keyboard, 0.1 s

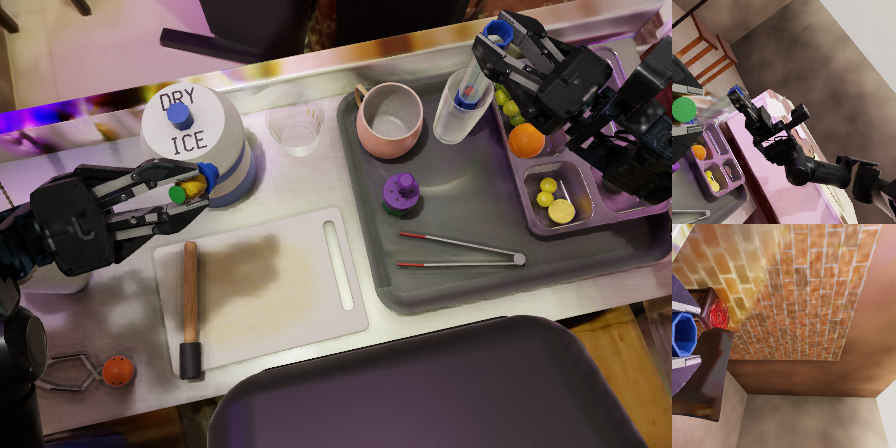R 177 549 337, -72 0 69, 69 0 72, 31. L -133 476 141, 94 8 33, 24 53 -81, 22. Camera 821, 0 98 22, 100 0 0

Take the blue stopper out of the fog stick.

R> f6 x17 L> x17
